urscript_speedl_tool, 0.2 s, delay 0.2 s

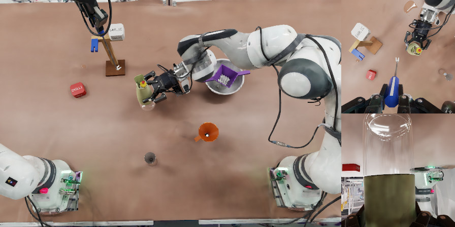R -137 919 413, -89 23 -40, 41 0 -91, 69. L -212 516 446, -2 100 2, 70 3 -72, 18. Camera 1055, -1 94 33, 100 1 0

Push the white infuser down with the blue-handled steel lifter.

speedl(in_tool([0.000, 0.000, 0.000, 0.00, 0.00, 0.00]), a=5) # right
rq_move(170) # right
speedl(in_tool([0.048, 0.091, -0.021, 0.00, 0.01, 0.37]), a=5) # left
rq_move(254) # left
